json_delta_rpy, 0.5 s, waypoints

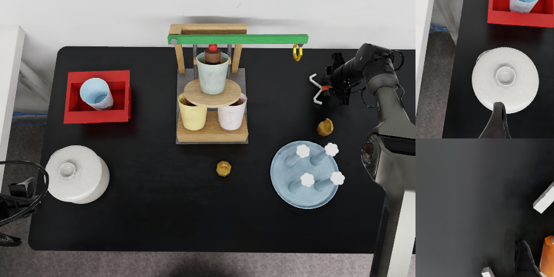R 548 -362 17, 17 9 -98, -98 -8 -18, 33. L 228 314 327, 55 4 -83, 8 -100 0, 57. Camera 149 -6 859, 28 -1 -96, -2 -100 0

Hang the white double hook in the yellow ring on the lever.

{"right": {"position": {"x": -0.7, "y": -0.2, "z": 11.3}, "rotation": {"roll": -0.3, "pitch": -0.1, "yaw": 0.1}, "grip": 0.00}, "left": {"grip": 0.58}}
